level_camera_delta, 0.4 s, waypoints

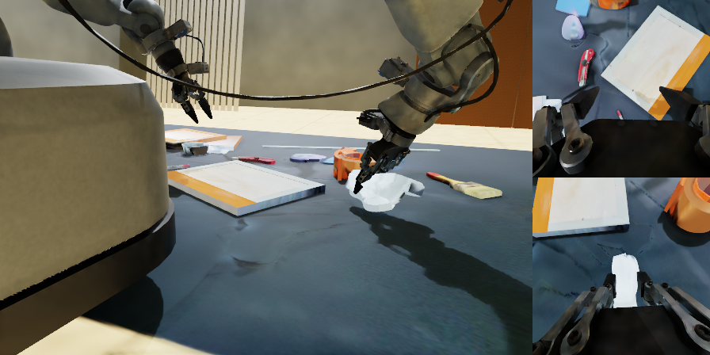R 190 227 764, -32 85 41, 78 0 62, 31. L -159 129 1048, 49 86 -11, -21 -1 -98, 100. Camera 265, 0 26 97, 100 0 0

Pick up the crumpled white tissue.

R503514504500500500539 L498501501501500501501
